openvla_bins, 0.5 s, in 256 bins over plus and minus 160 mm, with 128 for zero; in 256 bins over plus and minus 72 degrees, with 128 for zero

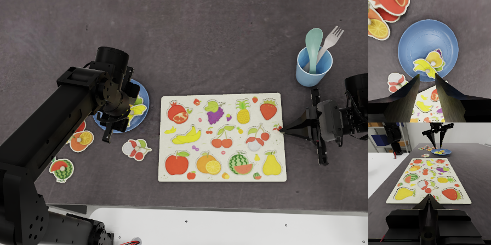R 229 20 833, -85 17 50, 2 -94 34, 0. L -133 -29 870, 12 14 98, 31 -95 9, 33. Camera 842, -13 -33 -93

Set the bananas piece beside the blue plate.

128 128 128 128 128 128 0 128 128 130 131 130 153 78
